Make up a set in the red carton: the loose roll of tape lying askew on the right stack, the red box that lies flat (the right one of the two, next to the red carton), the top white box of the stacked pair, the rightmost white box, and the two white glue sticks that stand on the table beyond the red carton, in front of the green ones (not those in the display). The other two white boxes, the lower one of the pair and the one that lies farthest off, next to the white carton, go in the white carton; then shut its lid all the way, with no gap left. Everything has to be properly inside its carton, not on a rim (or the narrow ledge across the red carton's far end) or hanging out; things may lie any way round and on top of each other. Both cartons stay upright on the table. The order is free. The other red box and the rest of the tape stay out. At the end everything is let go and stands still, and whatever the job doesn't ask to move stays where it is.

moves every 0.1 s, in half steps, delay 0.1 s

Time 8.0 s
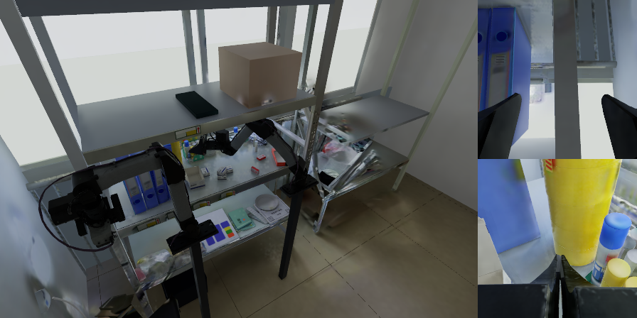C536 R430699543400498492492509599000 L376672402473588540415498448087

R547538500518442481500
R544532496521442484500
R542534492522442485500
R541534485520446489500
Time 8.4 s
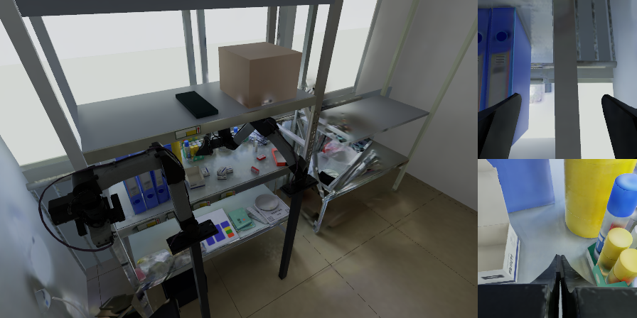C536 R438706545406511467468507594000 L376672402473588540415498448087

R539536481518448490500
R536534475516452493500
R531532472512458495500
R526528476508466498500
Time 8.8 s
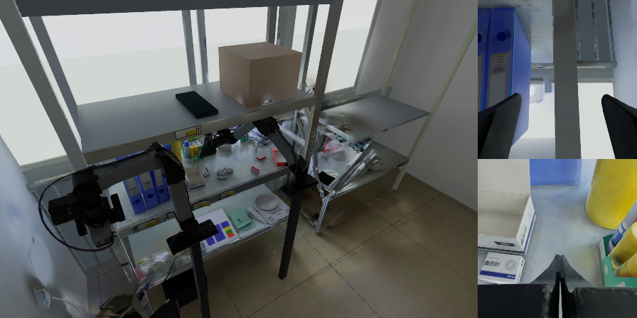C536 R443709542417520449448502585000 L376672402473588540415498448087

R520524477505474499500
R516518481504478500500
R513512482503482502500
R508508482502484504500
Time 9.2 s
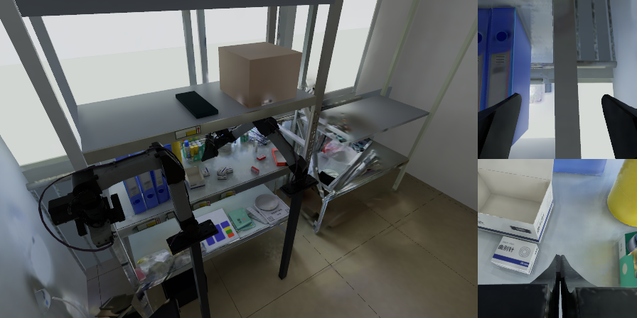C536 R446713539423524440439502579000 L376672402473588540415498448087

R507508481502484504500
R505506480502484504500
R502502485501486505500
R497498489500488504500
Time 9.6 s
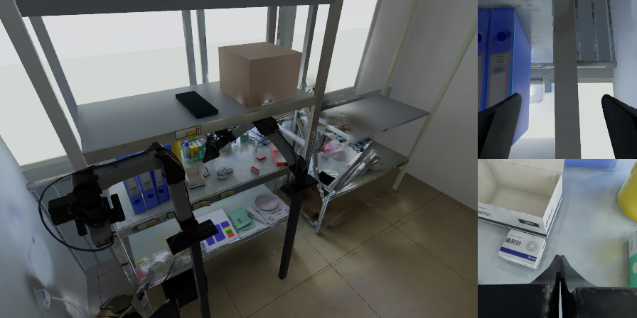C536 R448714537426526438436502577000 L376672402473588540415498448087

R494498490499490506500
R493496491499492506500
R493498491499492506500
R493498491499492506500
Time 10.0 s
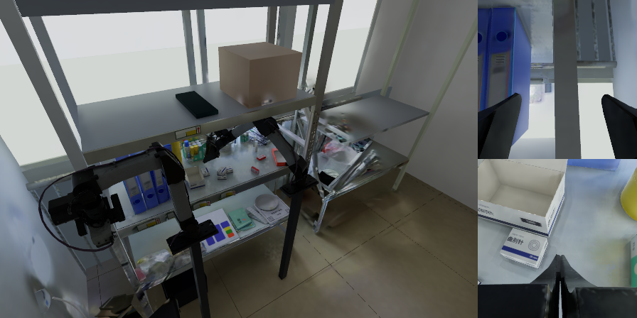C536 R449714537427526437435502576000 L376672402473588540415498448087

R494498494499494506500
R497498494
R496496495
R497496498
